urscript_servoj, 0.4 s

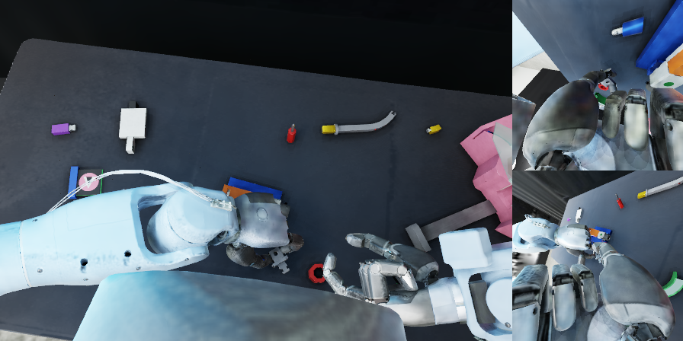R joints 96 -88 -26 127 113 -46 -27, 292 -134 191, 69 68 -27, 70 -72 -3, 29, tips -53 -74 198, -49 -109 198, -27 -76 98, -7 -80 92, 11 -87 83. L joints 70 -37 -5 103 -120 16 4, 298 -45 50, -20 -16 -97, 62 -79 0, 17, tips -44 84 194, -45 110 195, -22 76 100, -3 78 94, 16 85 83. Camera 201 -15 773, 33 2 -94, 5 -100 0
servoj([1.6669, -1.5375, -0.4529, 2.2165, 1.9673, -0.8024, -0.4755]) # right
rq_move(177) # right
set_thumb([-0.053, -0.074, 0.198]) # right
set_index([-0.049, -0.109, 0.198]) # right
set_middle([-0.027, -0.076, 0.098]) # right
set_ring([-0.007, -0.080, 0.092]) # right
set_little([0.011, -0.087, 0.083]) # right
servoj([1.2225, -0.6440, -0.0899, 1.7960, -2.0968, 0.2880, 0.0716]) # left
rq_move(211) # left
set_thumb([-0.044, 0.084, 0.194]) # left
set_index([-0.045, 0.110, 0.195]) # left
set_middle([-0.022, 0.076, 0.100]) # left
set_ring([-0.003, 0.078, 0.094]) # left
set_little([0.016, 0.085, 0.083]) # left

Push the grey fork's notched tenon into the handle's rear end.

rq_move(171) # right
servoj([1.2297, -0.6500, -0.0847, 1.8069, -2.0894, 0.2978, 0.0702]) # left
rq_move(255) # left
